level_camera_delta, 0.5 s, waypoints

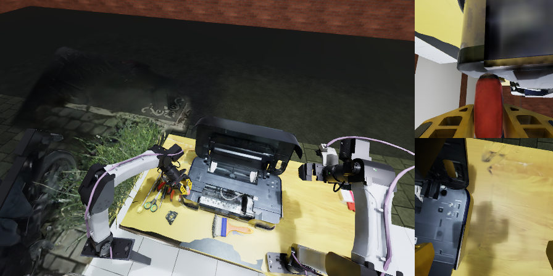R 444 581 325, 4 88 47, 100 -2 -6, 94. L -74 757 328, 61 65 -45, 56 5 83, 21. Camera 904, 2 76 65, 100 -3 0

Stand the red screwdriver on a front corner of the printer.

L500500500499500499511
